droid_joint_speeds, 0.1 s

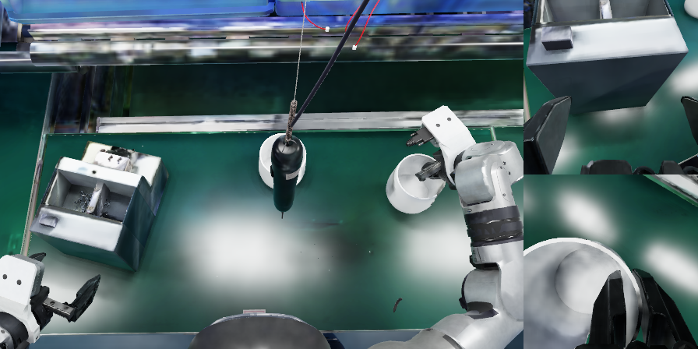R joints -53 -61 22 18 11 69 63, 336 -271 79, 34 21 -92, 51 -86 0, 9. L joints 18 39 69 -48 -16 73 -81, 166 269 140, 74 -33 -59, -39 -92 3, 81. Camera 15 1 868, 37 0 -93, -1 -100 0

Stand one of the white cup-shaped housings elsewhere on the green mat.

[0.02, -0.14, 0.01, 0.88, -0.07, -0.75, 0.19, 1.00, 0.00, 0.00, 0.00, 0.00, 0.00, 0.00, 0.00, 0.00]
